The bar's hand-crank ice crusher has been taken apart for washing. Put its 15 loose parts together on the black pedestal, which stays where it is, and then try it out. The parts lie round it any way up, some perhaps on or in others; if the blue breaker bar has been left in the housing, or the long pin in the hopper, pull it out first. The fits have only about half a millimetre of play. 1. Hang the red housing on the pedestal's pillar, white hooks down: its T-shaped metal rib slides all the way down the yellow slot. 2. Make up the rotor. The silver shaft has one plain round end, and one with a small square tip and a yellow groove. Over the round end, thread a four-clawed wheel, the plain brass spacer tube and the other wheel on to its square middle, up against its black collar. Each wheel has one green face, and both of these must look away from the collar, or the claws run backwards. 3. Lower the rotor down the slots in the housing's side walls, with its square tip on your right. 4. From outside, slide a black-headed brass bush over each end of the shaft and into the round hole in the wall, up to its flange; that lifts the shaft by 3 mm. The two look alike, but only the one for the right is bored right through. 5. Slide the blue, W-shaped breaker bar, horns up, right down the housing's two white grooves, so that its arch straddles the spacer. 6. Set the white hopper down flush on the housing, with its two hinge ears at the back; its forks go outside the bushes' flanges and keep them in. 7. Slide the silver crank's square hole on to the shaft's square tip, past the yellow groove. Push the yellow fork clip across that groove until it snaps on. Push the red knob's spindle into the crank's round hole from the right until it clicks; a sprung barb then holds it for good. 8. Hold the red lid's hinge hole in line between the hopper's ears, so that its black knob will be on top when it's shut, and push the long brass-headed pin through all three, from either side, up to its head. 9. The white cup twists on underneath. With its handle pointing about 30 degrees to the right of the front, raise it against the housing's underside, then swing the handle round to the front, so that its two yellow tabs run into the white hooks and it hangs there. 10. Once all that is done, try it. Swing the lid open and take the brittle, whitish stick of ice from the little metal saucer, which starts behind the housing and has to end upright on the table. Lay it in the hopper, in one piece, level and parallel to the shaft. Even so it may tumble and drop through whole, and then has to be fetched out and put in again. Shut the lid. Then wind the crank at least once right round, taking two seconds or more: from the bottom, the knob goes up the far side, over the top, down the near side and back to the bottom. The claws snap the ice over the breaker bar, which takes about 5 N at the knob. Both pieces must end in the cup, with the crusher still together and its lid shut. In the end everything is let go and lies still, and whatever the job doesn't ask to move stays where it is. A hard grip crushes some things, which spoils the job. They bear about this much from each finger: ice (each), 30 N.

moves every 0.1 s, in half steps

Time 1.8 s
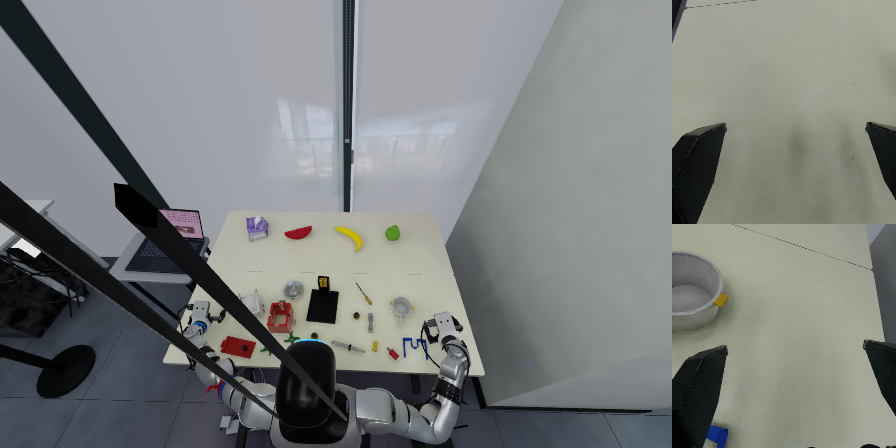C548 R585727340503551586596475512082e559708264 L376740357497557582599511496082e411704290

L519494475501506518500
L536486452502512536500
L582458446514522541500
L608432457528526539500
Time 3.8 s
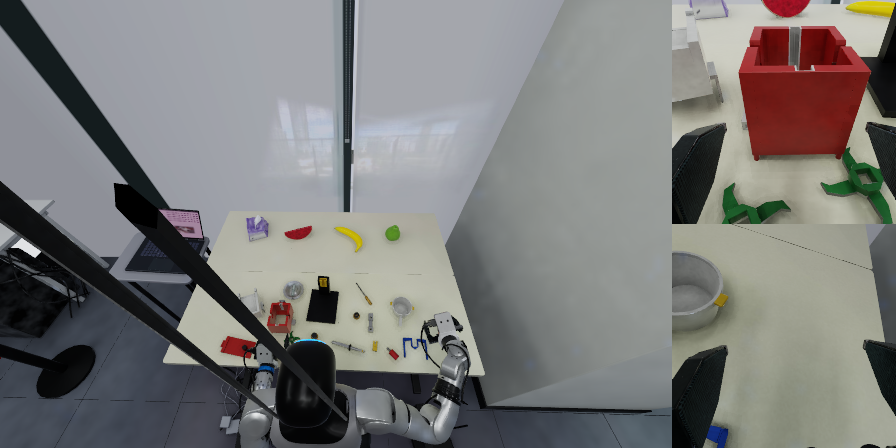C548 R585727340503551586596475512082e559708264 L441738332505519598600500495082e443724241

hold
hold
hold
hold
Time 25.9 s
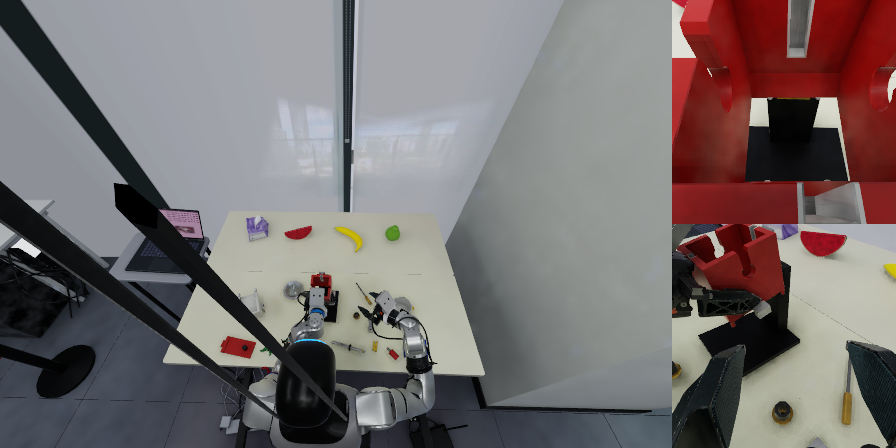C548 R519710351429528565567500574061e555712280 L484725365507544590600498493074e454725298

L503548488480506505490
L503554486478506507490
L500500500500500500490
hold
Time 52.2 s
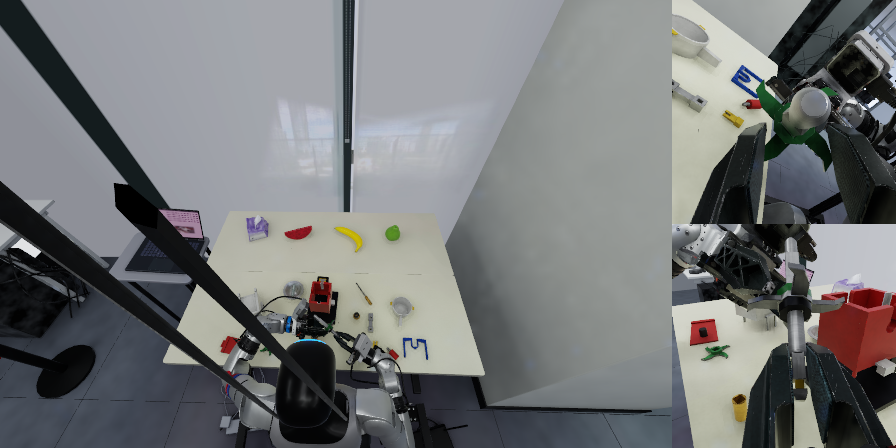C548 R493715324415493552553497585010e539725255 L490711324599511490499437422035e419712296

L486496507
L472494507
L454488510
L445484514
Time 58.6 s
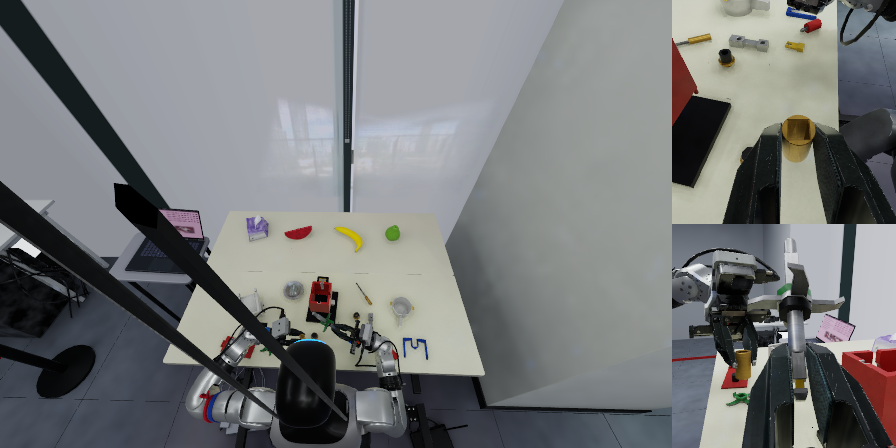C548 R491706327410464525528497596010e536728269 L470716320589545508511496401017e406700279

R498486506503480520491 L474362511493510478490
R500498502498492508491 L473362513491510476490
L477364519489512470490
L481366525488516466490
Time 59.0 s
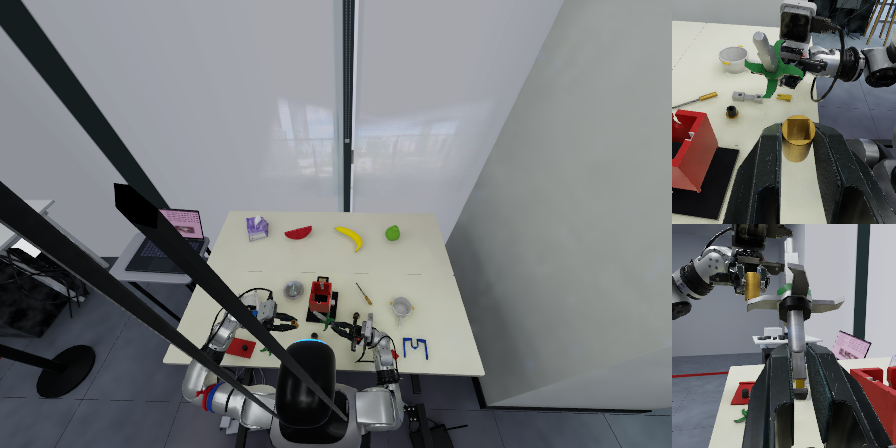C548 R491705327411458520523497597010e535728273 L467690322595532499500496400017e407692286

L507398532490524454490
L530428539490528444490
L553476532494528446490
L563504525504524454490
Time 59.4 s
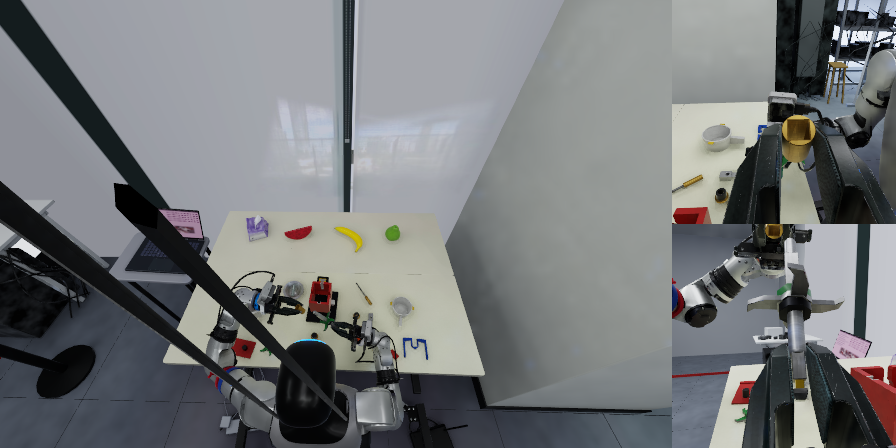C548 R491705327411459520523498597010e535728273 L474678326598500480480496402017e413696299

L541514516507512474490
L517508513504500492490
L500504510
L498504506
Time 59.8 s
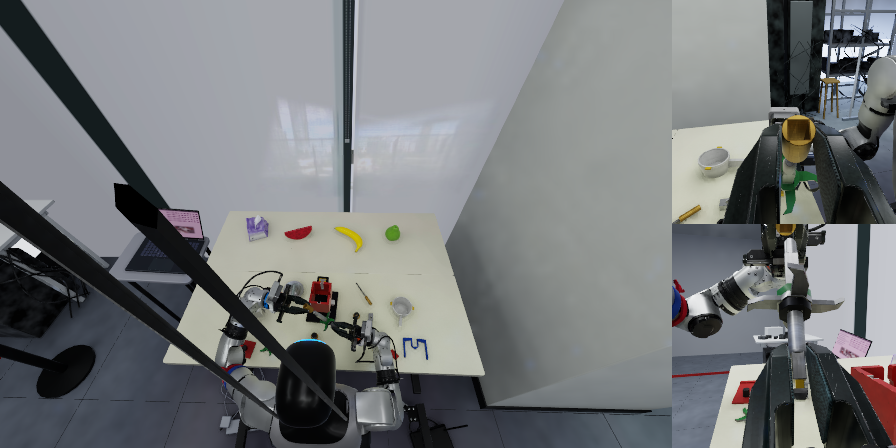C548 R491705327411459520523498597010e535728273 L478679328597493477476501403017e417701302

L498502504
L498502504
L500502504
hold
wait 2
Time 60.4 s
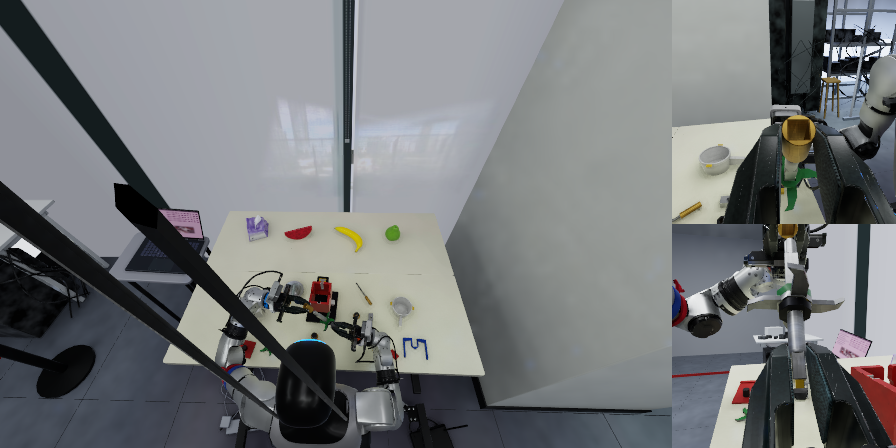C548 R491705327411459520523498597010e535728273 L478680328597493477477500403017e417701302

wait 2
L502504500500500498490
L506510500502498496490
L506510500
L506510498
L506510498
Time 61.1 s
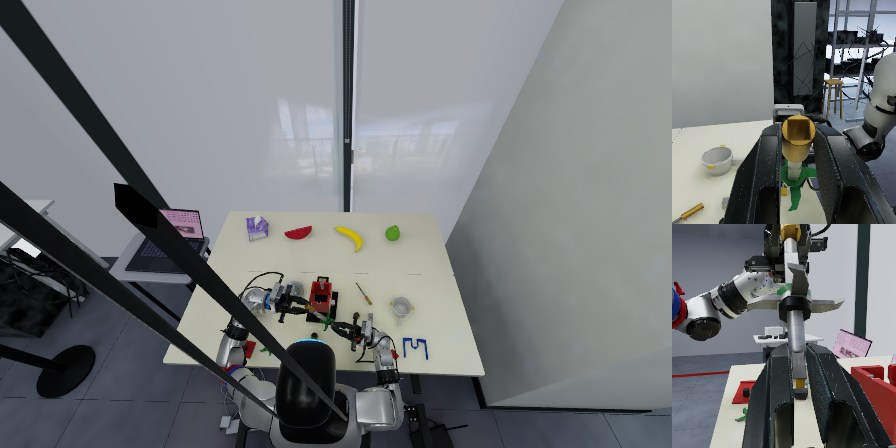C548 R491705327411459520523498597010e535728273 L479681329597492478478501402017e418702301

L508514496
L510514496
L510512496500500498509
L510512496
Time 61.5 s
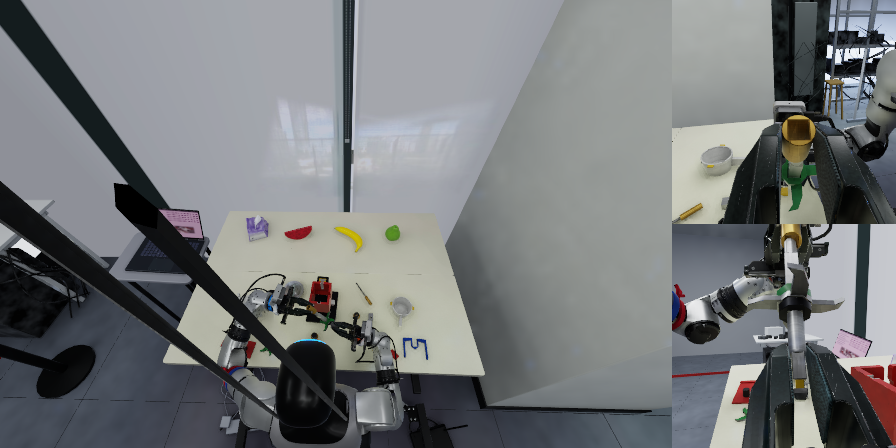C548 R491705327411459520523498597010e535728273 L480683328597491479479501402017e418704301

L510514496502504498500
L510516496504506500500
L508514496
L506510496504504500500
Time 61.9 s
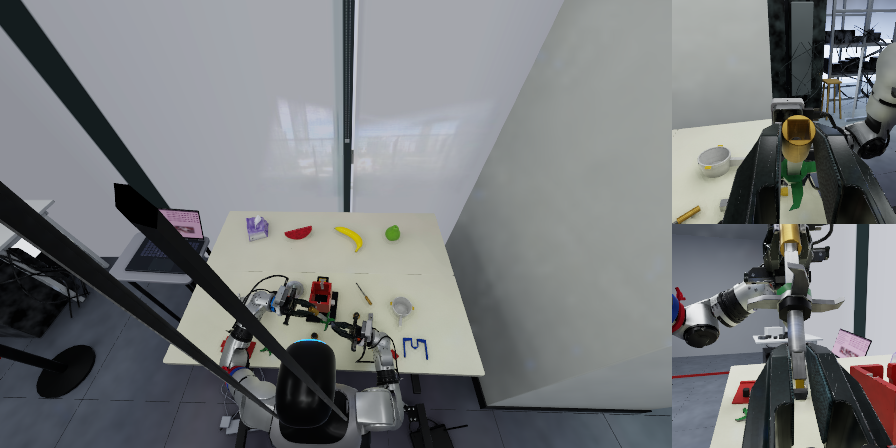C548 R492705327411459520523499597010e535728273 L482685328597491477477502403017e419705301

L508512496504504500500
L506510498
L504508498500500500500
L504508498496496500500
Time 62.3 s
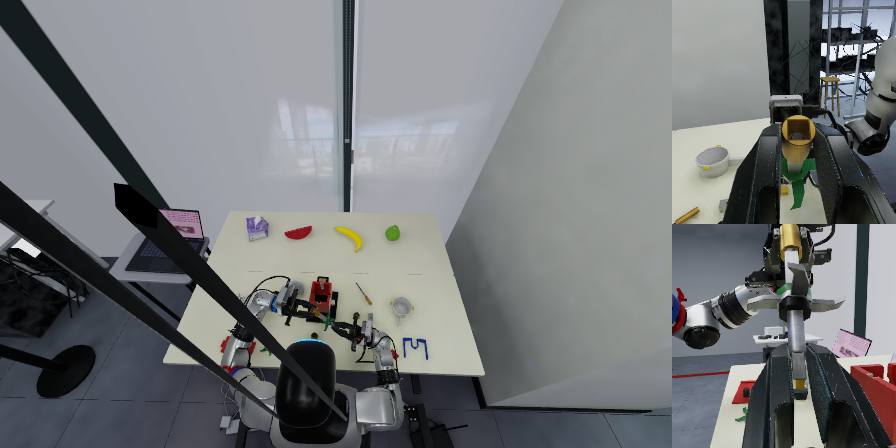C548 R491705327411459520523498597010e535728273 L482687328597492475476503403017e420706301

L504506498494492500500
L504504498492490500500e485496487
L502500500492490500500e485496487
L502502500492492498500
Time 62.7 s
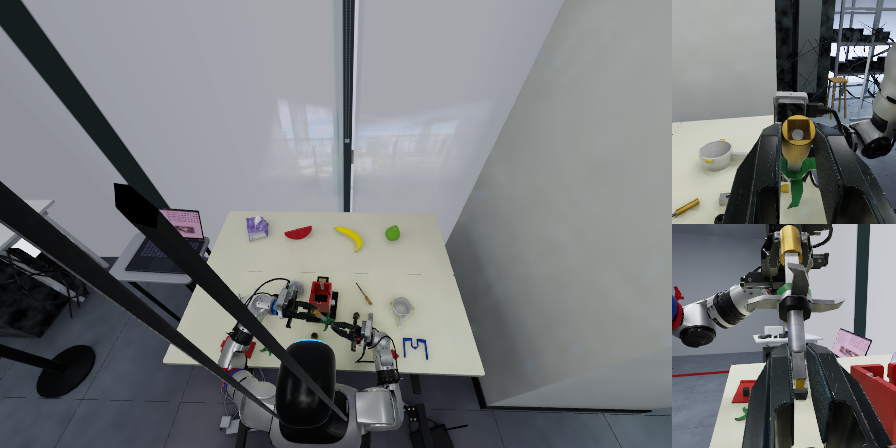C548 R491706327411459520523498597010e535728273 L483688328598492481481500402017e418706300

L504504498498500498500
L504504496504506498500
L506508496508510498500
L504508496508512498500
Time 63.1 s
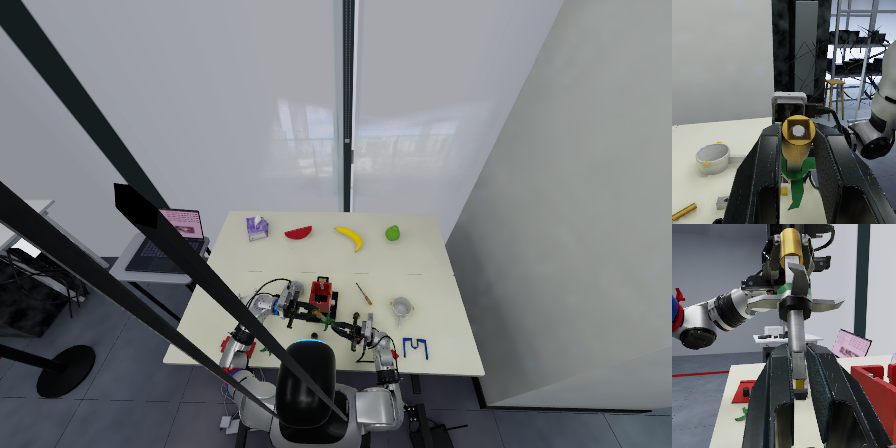C548 R491705327411459520523498597010e535728273 L484689327597491478478501402017e419706300

L504508500504504500500
L506510500498496502500
L508512498496494502500
L510514498
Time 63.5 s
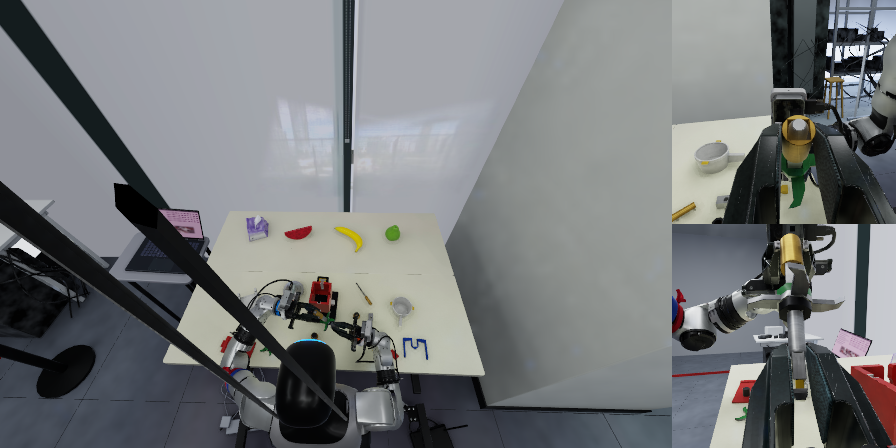C548 R491705327411459520523498597010e535728273 L485690327597491478478501402017e419707300

L508512498
L510514498
L510514498
L510512498
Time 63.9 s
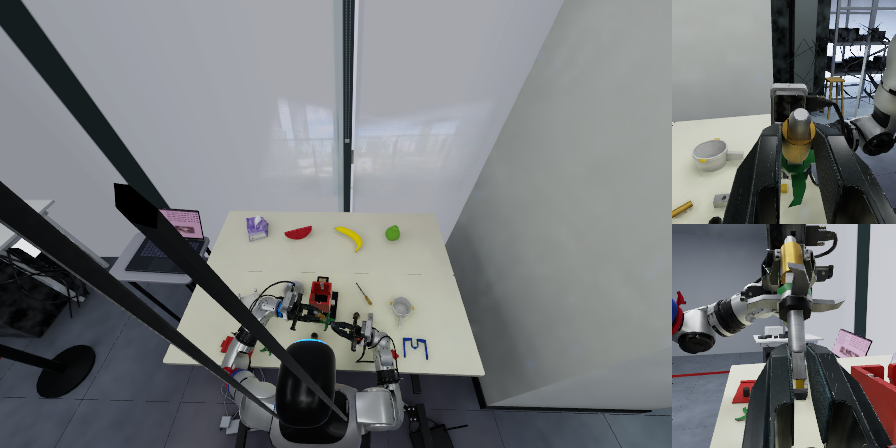C548 R491705327411459520523498597010e535728273 L486692327597492478478501402017e420708300

L510512498
L510514498
L508514498
L508512498
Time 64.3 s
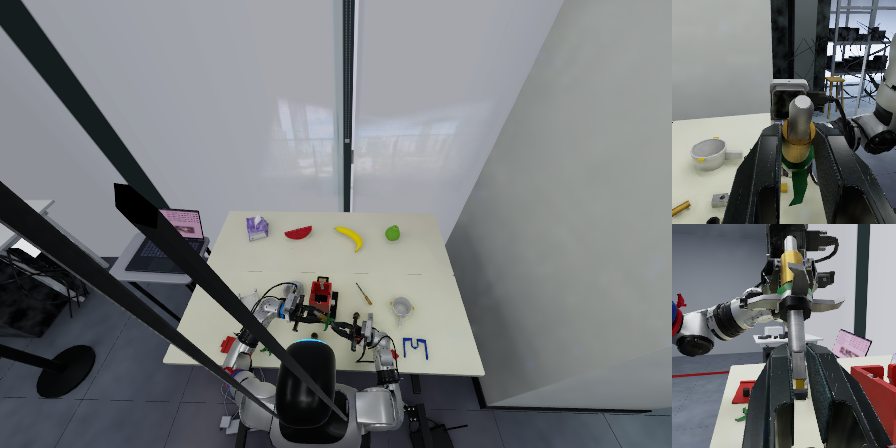C548 R491705327411459520523498597010e535728273 L487694326597491478478501402017e420709299

L508512498
L506508498
L504506500
L504504498
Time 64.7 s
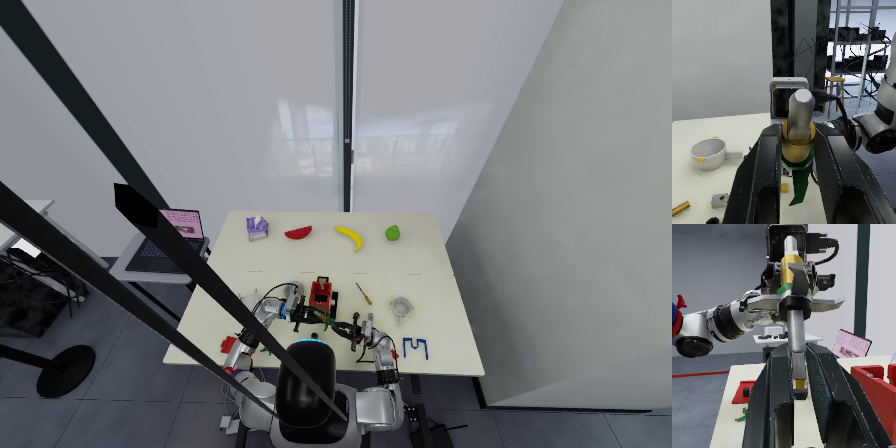C548 R491705327411459520523498597010e535728273 L488694326597491478478501402017e421710299

L504504498
L504504498
L502504498
L500500500
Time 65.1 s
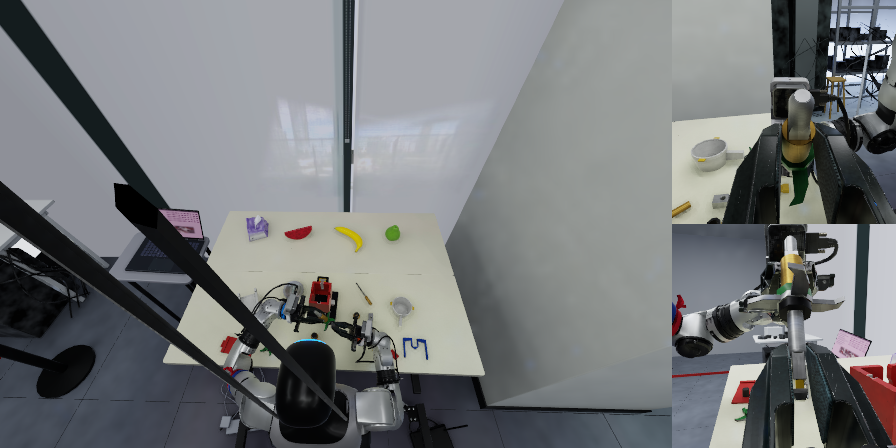C548 R492705327411459520523498597010e535728273 L488694326597491479479501402017e421710299

hold
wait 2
L500502500500500500514
L500500500500500500513
L500498500502500500508
